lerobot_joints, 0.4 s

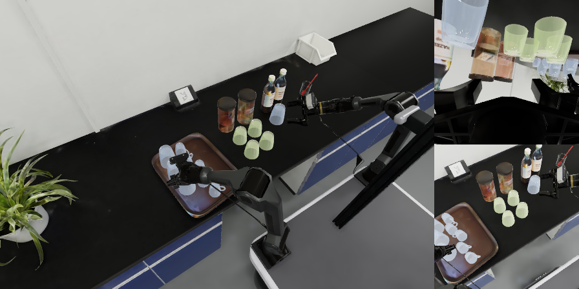R joints 1 102 -52 -74 -45 37, 424 -141 163, 63 69 -36, -77 61 -17, 84. L joints 29 108 -72 -26 41 55, 402 448 93, 45 -9 -89, 17 99 -1, 60. Camera -121 618 1002, 53 -33 -78, -53 -85 0
{"right_j1.pos": 1.4, "right_j2.pos": 101.7, "right_j3.pos": -51.6, "right_j4.pos": -74.1, "right_j5.pos": -45.3, "right_j6.pos": 37.4, "right_grip.pos": 99, "left_j1.pos": 29.3, "left_j2.pos": 108.4, "left_j3.pos": -71.7, "left_j4.pos": -25.9, "left_j5.pos": 40.7, "left_j6.pos": 55.4, "left_grip.pos": 71}

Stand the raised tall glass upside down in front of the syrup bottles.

{"right_j1.pos": 12.2, "right_j2.pos": 94.8, "right_j3.pos": -50.1, "right_j4.pos": -77.6, "right_j5.pos": -45.5, "right_j6.pos": 34.6, "right_grip.pos": 100, "left_j1.pos": 28.0, "left_j2.pos": 95.0, "left_j3.pos": -68.8, "left_j4.pos": -25.7, "left_j5.pos": 40.6, "left_j6.pos": 56.0, "left_grip.pos": 23}
